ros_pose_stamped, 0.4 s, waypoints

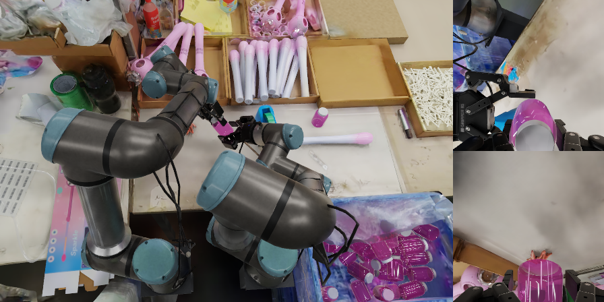R 456 -54 121, 46 61 -65, -80 60 0, 67. L 475 -30 148, -45 -59 -67, 40 54 -74, 52. Camera -120 12 1146, 43 -5 -90, -6 -100 3
right_pose: {position: {x: 0.4565, y: -0.0538, z: 0.1213}, orientation: {x: -0.405, y: 0.812, z: 0.188, w: 0.376}}
right_gripper: {position: 0.0675}
left_pose: {position: {x: 0.4747, y: -0.0299, z: 0.1481}, orientation: {x: -0.287, y: -0.867, z: 0.386, w: 0.132}}
left_gripper: {position: 0.0521}

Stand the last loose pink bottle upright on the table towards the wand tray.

right_pose: {position: {x: 0.4356, y: -0.0823, z: 0.1505}, orientation: {x: -0.403, y: 0.813, z: 0.190, w: 0.375}}
right_gripper: {position: 0.0717}
left_pose: {position: {x: 0.4920, y: -0.0070, z: 0.1758}, orientation: {x: -0.288, y: -0.866, z: 0.386, w: 0.132}}
left_gripper: {position: 0.0117}
